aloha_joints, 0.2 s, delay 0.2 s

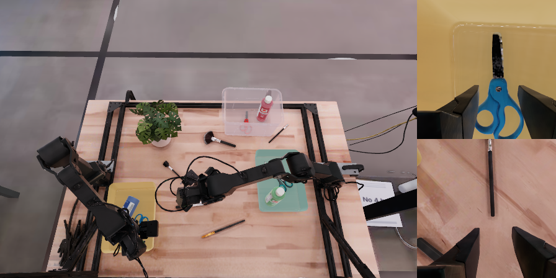R joints 13 137 114 -48 25 51, -41 81 71, 36 39 -85, 73 -68 0, 26. L joints -49 96 52 -43 -2 36, -209 275 38, -2 -8 -100, -8 99 -8, 34. Camera -296 18 1035, 43 0 -90, 1 -100 0
[-0.861, 1.668, 0.904, -0.744, -0.040, 0.621, 0.42, 0.222, 2.387, 1.995, -0.839, 0.440, 0.893, 0.33]

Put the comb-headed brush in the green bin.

[-0.858, 1.564, 1.108, -1.052, -0.042, 0.625, 0.43, 0.166, 2.519, 2.020, -0.704, 0.419, 0.835, 0.34]
